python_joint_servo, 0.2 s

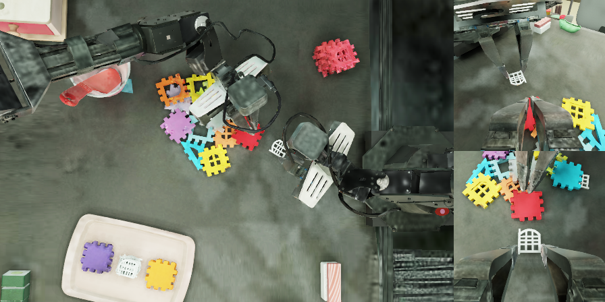R joints 3 -16 70 -69 19 99, 48 -217 42, 28 47 -84, 86 -52 -1, 27. L joints 25 55 -32 117 -68 -77, 90 -147 57, -67 -52 -54, -62 79 0, 0. Camera 13 3 840, 4 -13 -99, 0 -99 13
right.servo_j([0.060, -0.273, 1.230, -1.205, 0.332, 1.724])
right.gripper.move(0.027)
left.servo_j([0.441, 0.954, -0.565, 2.048, -1.190, -1.347])
left.gripper.move(0.000)

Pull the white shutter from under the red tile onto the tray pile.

right.servo_j([0.141, -0.222, 1.152, -1.124, 0.383, 1.702])
right.gripper.move(0.022)
